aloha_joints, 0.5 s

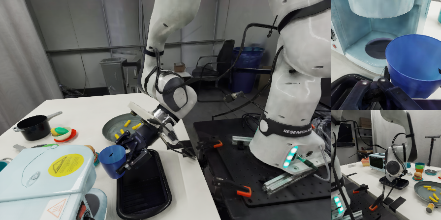R joints -26 26 9 -146 129 123 4, 512 6 87, 77 47 -42, 52 -85 1, 68. Camera 376 377 461, -6 -88 -47, -100 9 -4
[-0.451, 0.456, 0.165, -2.553, 2.249, 2.141, 0.066, 0.78]

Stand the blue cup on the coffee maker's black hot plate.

[-0.398, 0.490, 0.242, -2.481, 2.372, 2.206, 0.050, 0.33]
